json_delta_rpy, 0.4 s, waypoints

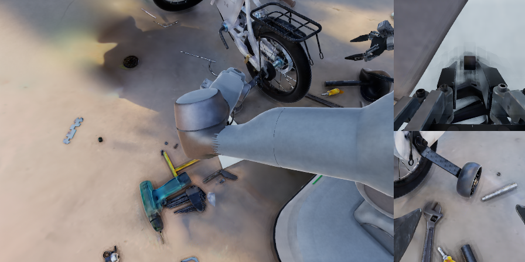R 288 -451 218, 73 31 -61, 38 -92 -2, 101. L 451 94 28, 13 5 -99, 34 -94 -1, 22. Camera 109 472 956, 35 -29 -89, -65 -76 0

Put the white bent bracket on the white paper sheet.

{"left": {"position": {"x": -20.8, "y": 23.8, "z": 62.2}, "rotation": {"roll": -0.3, "pitch": -0.2, "yaw": -0.1}, "grip": 0.35}}
